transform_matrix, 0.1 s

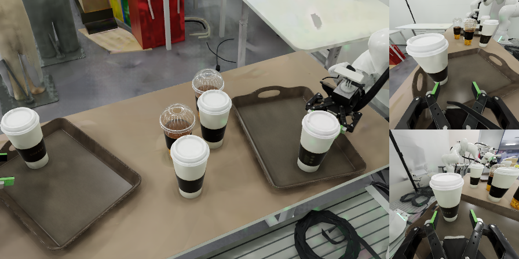R 361 -313 95, -39 90 -21, 92 40 0, 83. L 580 490 77, 10 -90 -42, -99 -11 1, 83. Camera -168 309 826, 65 -29 -71, -41 -91 0
right matrix: -0.086 0.915 -0.393 0.361 0.187 0.403 0.896 -0.313 0.979 0.004 -0.206 0.095; gripper: 0.083
left matrix: 0.051 -0.994 0.099 0.580 -0.416 -0.111 -0.902 0.490 0.908 0.005 -0.419 0.077; gripper: 0.083

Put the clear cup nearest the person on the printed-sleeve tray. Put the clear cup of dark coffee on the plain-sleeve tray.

right matrix: -0.094 0.920 -0.381 0.403 0.229 0.393 0.891 -0.306 0.969 -0.004 -0.247 0.095
left matrix: 0.058 -0.991 0.122 0.538 -0.420 -0.135 -0.898 0.448 0.906 0.001 -0.424 0.078; gripper: 0.082
